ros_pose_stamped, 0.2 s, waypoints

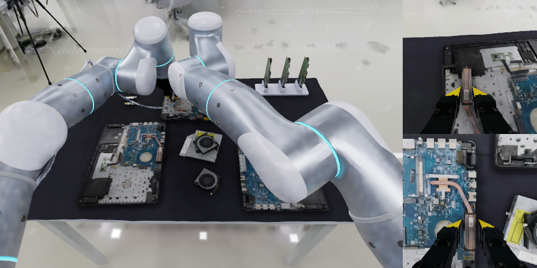R 799 -12 26, 0 0 -100, -100 3 0, 29. L 916 125 31, 34 -6 -94, -18 -98 -1, 19. Camera 110 11 679, 67 0 -74, -4 -100 -3
right_pose: {position: {x: 0.7989, y: -0.0123, z: 0.0260}, orientation: {x: -0.695, y: 0.719, z: 0.002, w: 0.000}}
right_gripper: {position: 0.0291}
left_pose: {position: {x: 0.9160, y: 0.1246, z: 0.0315}, orientation: {x: 0.981, y: -0.087, z: 0.174, w: 0.013}}
left_gripper: {position: 0.0191}

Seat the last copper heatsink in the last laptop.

right_pose: {position: {x: 0.7989, y: -0.0123, z: 0.0360}, orientation: {x: -0.696, y: 0.718, z: -0.002, w: 0.000}}
right_gripper: {position: 0.0300}
left_pose: {position: {x: 0.9160, y: 0.1246, z: 0.0415}, orientation: {x: 0.981, y: -0.083, z: 0.173, w: 0.008}}
left_gripper: {position: 0.0000}
